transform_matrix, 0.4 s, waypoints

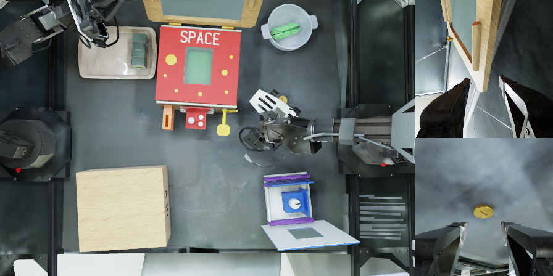R 114 -223 35, 40 -33 -85, 65 76 1, 39. L 319 164 280, 36 -92 16, 91 31 -28, 35. Camera -10 6 886, 3 -2 -100, -1 -100 2
right matrix: -0.647 0.648 0.402 0.114 0.555 0.762 -0.334 -0.223 -0.523 0.007 -0.853 0.035; gripper: 0.039
left matrix: -0.206 0.909 0.361 0.319 -0.244 0.310 -0.919 0.164 -0.948 -0.278 0.158 0.280; gripper: 0.035

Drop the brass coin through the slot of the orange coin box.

right matrix: -0.645 0.650 0.402 0.114 0.554 0.760 -0.340 -0.224 -0.527 0.004 -0.850 0.007
left matrix: -0.205 0.909 0.362 0.319 -0.244 0.311 -0.919 0.164 -0.948 -0.277 0.158 0.280
